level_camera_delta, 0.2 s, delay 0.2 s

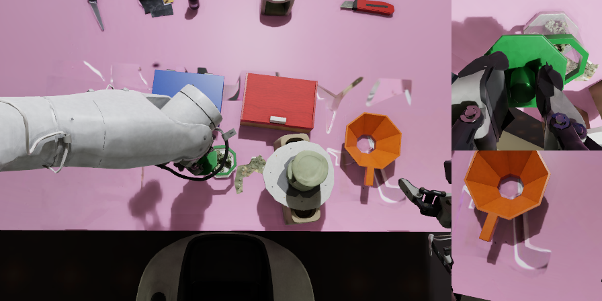R 391 741 85, -14 63 76, 99 1 17, 119. L -58 809 130, 2 100 -3, 68 1 73, 18. Camera 925, 0 98 17, 100 0 0

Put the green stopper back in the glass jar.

R500500500500500500501 L537511503500500500488
